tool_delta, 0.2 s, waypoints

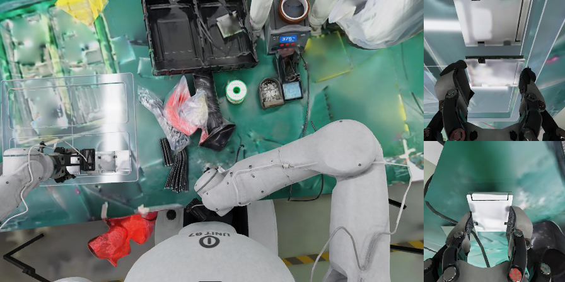R 1 941 -103, 0 100 0, -73 0 69, 51. L -494 940 -53, 0 100 0, 5 0 -100, 70. Camera 977, -2 100 3, 100 2 0

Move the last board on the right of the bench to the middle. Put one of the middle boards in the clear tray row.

R500499506500500500460 L500500506500500500459
